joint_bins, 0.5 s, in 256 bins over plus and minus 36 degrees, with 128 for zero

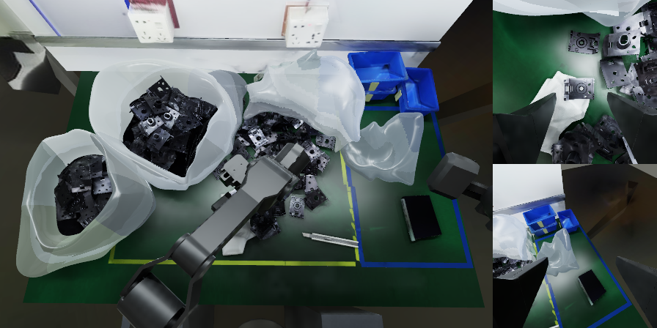R joints -25 69 79 -49 -1 0, 312 -374 302, 70 -31 -64, -41 -91 -1, 86. L joints -39 119 93 -62 -22 -81, 348 24 58, 25 27 -93, 68 -74 -3, 64. Camera 153 15 761, 35 0 -94, 1 -100 0

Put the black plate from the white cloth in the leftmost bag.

128 128 128 128 128 128 255 130 129 124 134 127 129 190
